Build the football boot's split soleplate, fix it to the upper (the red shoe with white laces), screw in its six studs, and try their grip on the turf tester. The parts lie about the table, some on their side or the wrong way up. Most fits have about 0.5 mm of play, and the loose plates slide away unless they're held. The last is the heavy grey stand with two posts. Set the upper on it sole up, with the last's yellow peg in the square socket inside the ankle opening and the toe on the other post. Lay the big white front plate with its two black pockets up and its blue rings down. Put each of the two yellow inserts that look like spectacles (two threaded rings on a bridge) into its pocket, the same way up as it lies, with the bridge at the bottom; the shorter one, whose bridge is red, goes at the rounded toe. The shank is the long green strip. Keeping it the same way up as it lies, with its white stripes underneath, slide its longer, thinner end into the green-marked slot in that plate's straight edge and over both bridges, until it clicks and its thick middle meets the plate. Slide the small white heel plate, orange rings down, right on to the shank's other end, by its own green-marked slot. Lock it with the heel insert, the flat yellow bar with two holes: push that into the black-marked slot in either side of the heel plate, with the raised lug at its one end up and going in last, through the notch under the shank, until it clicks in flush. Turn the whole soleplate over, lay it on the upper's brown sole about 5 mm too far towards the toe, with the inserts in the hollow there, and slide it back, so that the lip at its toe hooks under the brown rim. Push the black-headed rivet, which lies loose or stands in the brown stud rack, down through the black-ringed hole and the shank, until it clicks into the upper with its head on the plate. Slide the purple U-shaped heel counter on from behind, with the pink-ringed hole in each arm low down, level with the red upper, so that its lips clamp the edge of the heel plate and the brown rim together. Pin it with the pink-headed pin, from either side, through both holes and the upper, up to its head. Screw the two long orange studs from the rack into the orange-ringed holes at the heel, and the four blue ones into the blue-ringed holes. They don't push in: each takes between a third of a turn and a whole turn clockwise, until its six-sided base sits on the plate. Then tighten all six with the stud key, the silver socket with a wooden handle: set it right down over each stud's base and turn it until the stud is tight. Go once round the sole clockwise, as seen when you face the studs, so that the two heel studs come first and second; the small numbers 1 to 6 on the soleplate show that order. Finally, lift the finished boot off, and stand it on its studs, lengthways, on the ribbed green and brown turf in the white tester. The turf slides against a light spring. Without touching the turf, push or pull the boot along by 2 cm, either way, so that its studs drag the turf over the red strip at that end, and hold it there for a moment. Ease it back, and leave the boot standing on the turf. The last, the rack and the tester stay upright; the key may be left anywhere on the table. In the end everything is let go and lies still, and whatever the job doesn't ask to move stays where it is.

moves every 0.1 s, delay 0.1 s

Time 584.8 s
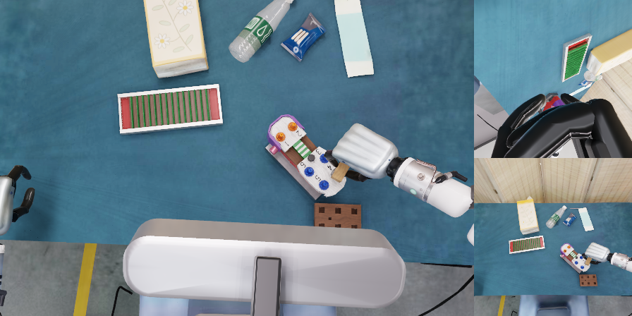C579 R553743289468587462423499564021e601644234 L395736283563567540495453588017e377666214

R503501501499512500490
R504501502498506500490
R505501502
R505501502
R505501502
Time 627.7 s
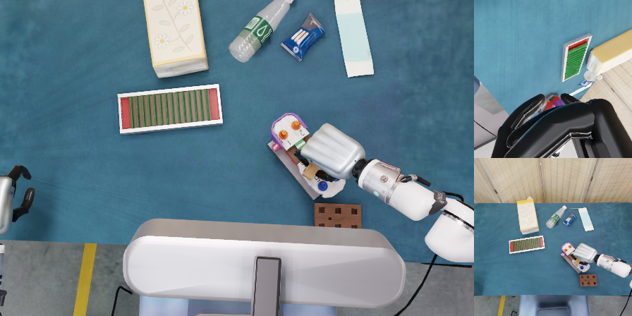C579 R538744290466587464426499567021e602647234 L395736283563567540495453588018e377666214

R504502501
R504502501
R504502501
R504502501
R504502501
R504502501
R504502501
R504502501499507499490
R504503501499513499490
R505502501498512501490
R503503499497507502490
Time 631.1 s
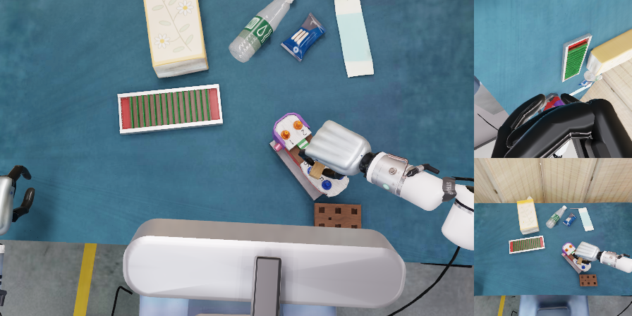C579 R541738290471587460421502561021e599641235 L395736283563567540495453588018e377666214

R530482508501509501490
R517486506502505502490
R518490506502506502490
R524492507501508502490
R532493510501510501490
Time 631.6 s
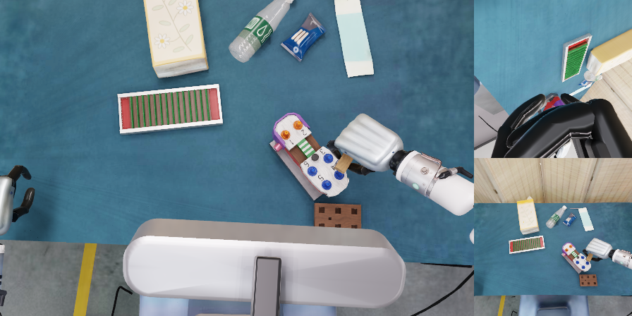C579 R555734292467587464429502571021e602636230 L395736283563567540495453588018e377666214

R519494507502506501490
R517500506502506502490
R522505508502507502490
R528510509502509502490
R514505505501505502490
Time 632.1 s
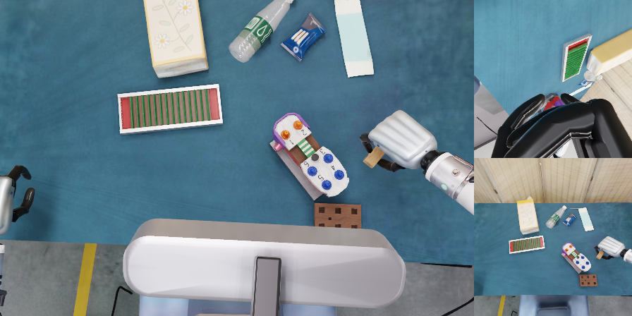C579 R569735294463588470439502579021e604637226 L395736283563567540495453588018e377666214

R507512504501503502490
R507521506502503502490
R510529505501505502490
R503516505501503502490
R500517505501502503490
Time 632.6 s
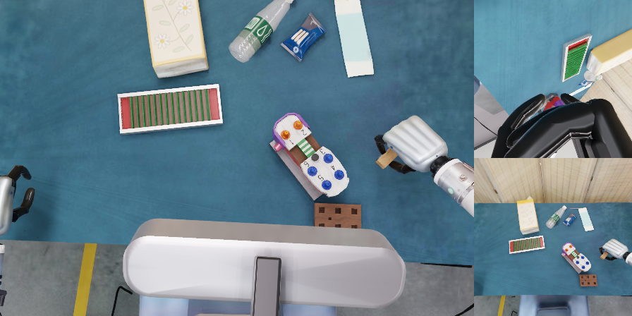C579 R578746295461588474447502585021e607647226 L395736283563567540495453588018e377666214

R502524506502501502490
R502528503501502502490
R499519503
R498514504
R497512504
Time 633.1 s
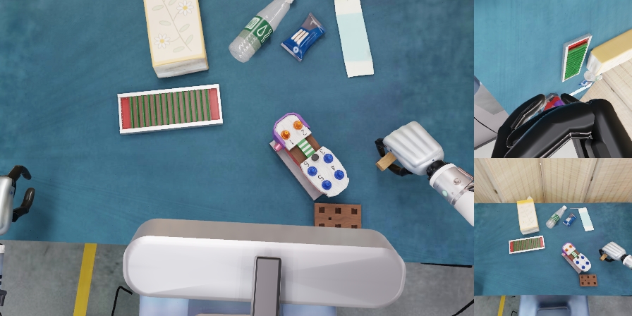C579 R582759296460588475450502587021e608659227 L395736283563567540495453588018e377666214

R495511502502500502490
R495508503
R495505504
R496503505
R495503503
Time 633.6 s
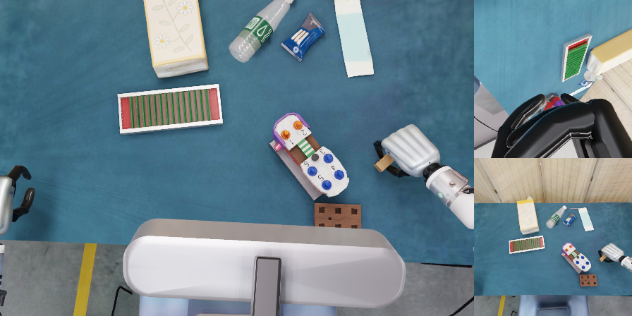C579 R583766296460588476451501587021e607666228 L395736283563567540495453588018e377666214

R496503503
R495503503501500502490
R495501503
R495498503
R496497503
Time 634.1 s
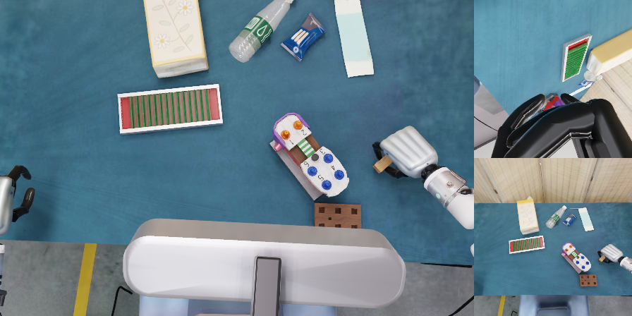C579 R583769296459588476451501587021e606669228 L395736283563567540495453588018e377666214

R495496503
R494496503
R494496503
R496496503
R497497502
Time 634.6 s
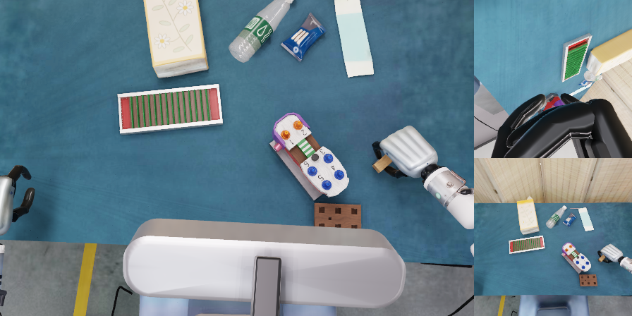C579 R583768297459588477451500587021e606669228 L395736283563567540495453588018e377666214

R498498502
hold
hold
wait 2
R500502501500504500490
R499505502500508501490
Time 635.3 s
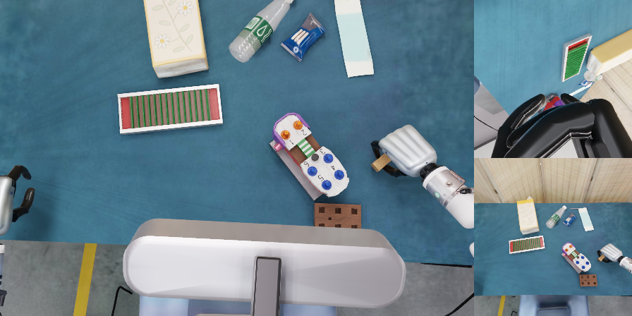C579 R582768297458588478451499587021e606669228 L395736283563567540495453588018e377666214

R499507500499510502490
R499508499499510503490
R498505498499506502514
R500502498
R500500499500500500519
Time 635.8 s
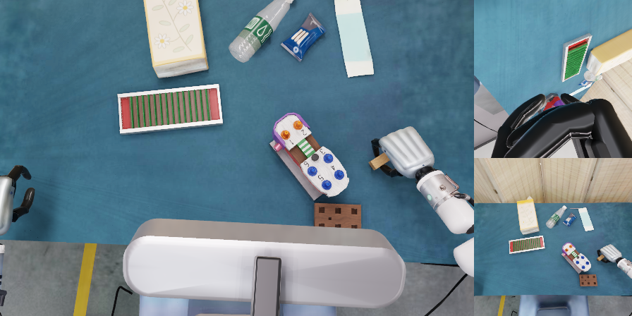C579 R581770298454587483462498593022e608671225 L395736283563567540495453588018e377666214

R502500500500500500510
R501500499500500500507
hold
R500501498
hold
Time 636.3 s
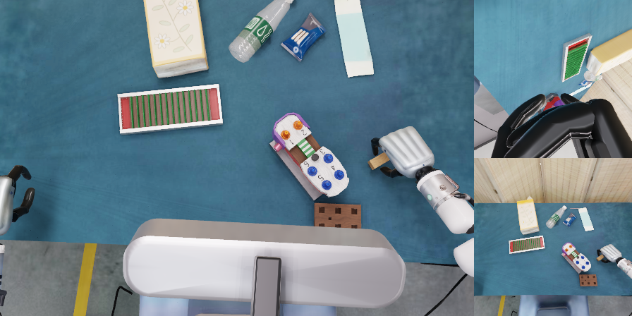C579 R581770298453587483462498593030e608671225 L395736283563567540495453588018e377666214

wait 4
R502484501
R505467502
R505459505500505499512
R501462503500508498512
R498471500499509499528
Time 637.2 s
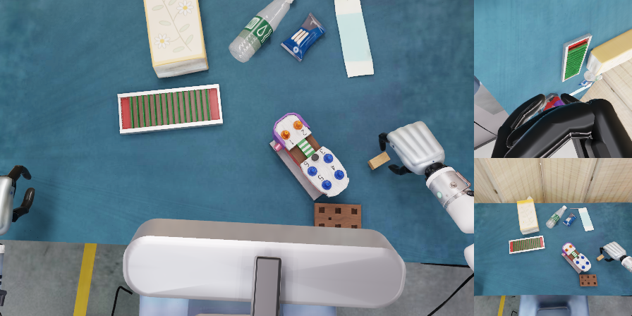C579 R583759298455588484464498593035e610661223 L395736283563567540495453588018e377666214

R500478500499509499525
R498481500499509500534
R497481500499509501526
R494475500499512500519
R491468500499516498509
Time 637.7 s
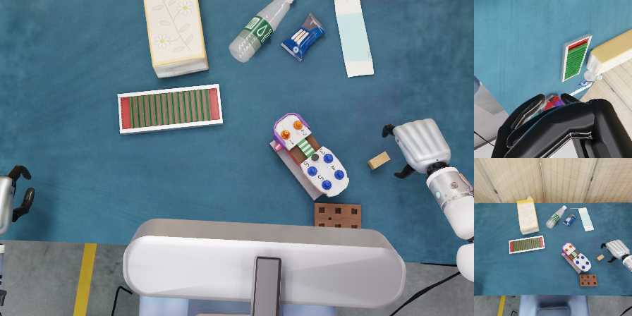C579 R581746297456589490479501598081e610649220 L395736283563567540495453588018e377666214

R488470500499519499505
R488476500499520498500
R485483498499520497500
R484487498500520497500
R482493496499520498500
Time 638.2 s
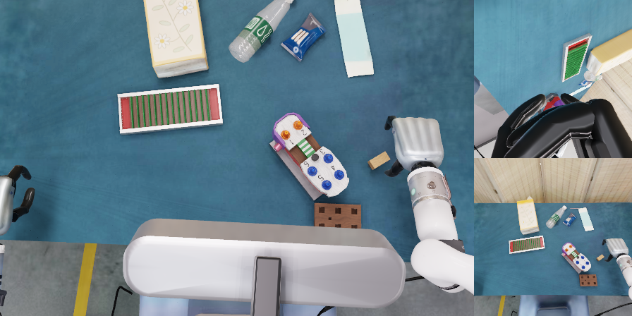C579 R575734297459591503511502599085e599637232 L395736283563567540495453588018e377666214

R480496496499519497500
R478499496500518497500
R477501495500518497500
R477502495499518497500
R476503495499518497500
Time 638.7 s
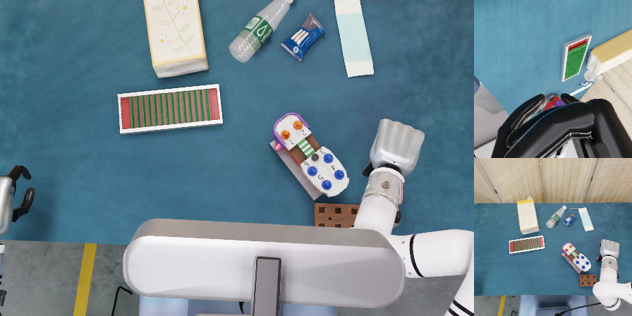C579 R566733296467593516545501589085e580645250 L395736283563567540495453588018e377666214

R475506494499519498500
R474508492499518498500
R471514492499517498500
R472517492499515499500
R477516493499511500500e460511500
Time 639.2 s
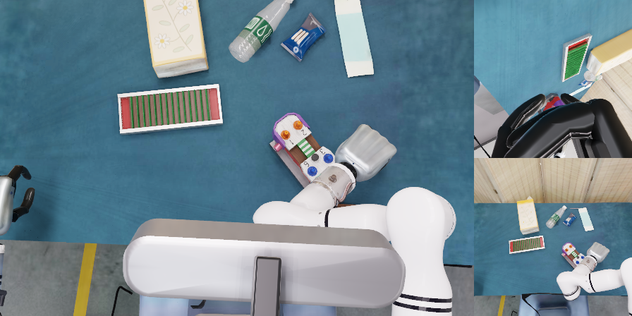C579 R554736295477594525571498570085e557655259 L395736283563567540495453588018e377666214

R485515495499506500500e470505498
R488515497499503500500
R491514497500502500500
R492512497500502500500
R494510498
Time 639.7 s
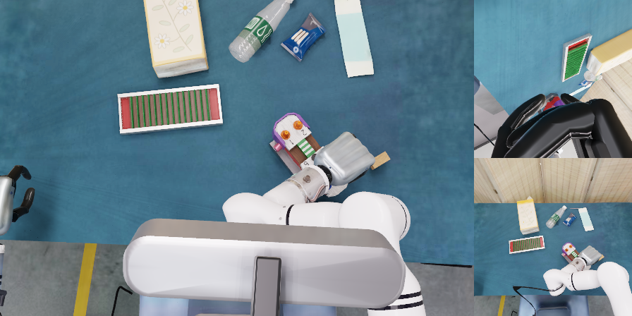C579 R548742294480594528578498563086e546660259 L395736283563567540495453588018e377666214

R494508498499501500500e488501498
R495508498e487500498
R494508498500501500500
R495508498
R496506498
